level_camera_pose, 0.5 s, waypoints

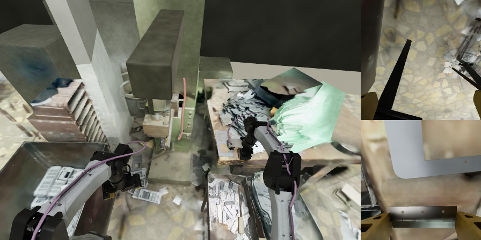R 352 802 527, -9 99 8, 9 -7 99, 59. L -229 723 279, 0 100 -1, 94 0 35, 94. Camera 822, 1 72 70, 100 -1 0
R588701382491599508509493599059 L443681320500600499594500535094

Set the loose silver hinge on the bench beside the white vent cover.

R588701383490599508508493599044 L443681320500600500594500535094
